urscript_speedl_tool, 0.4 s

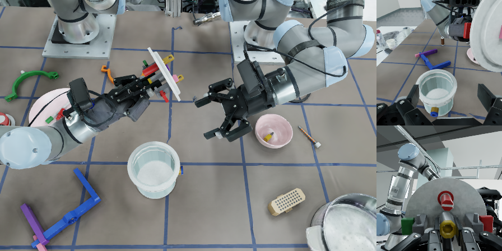R -53 502 407, 84 -31 44, 41 -15 -90, 24. L 57 547 331, -87 44 -21, -21 5 98, 88. Camera 801, 5 86 50, 100 -5 0

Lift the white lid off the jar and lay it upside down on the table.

speedl(in_tool([0.000, 0.000, 0.000, 0.00, 0.00, 0.00]), a=5) # right
rq_move(255) # right
speedl(in_tool([0.145, 0.164, -0.080, 0.31, 0.19, 0.03]), a=5) # left
rq_move(0) # left
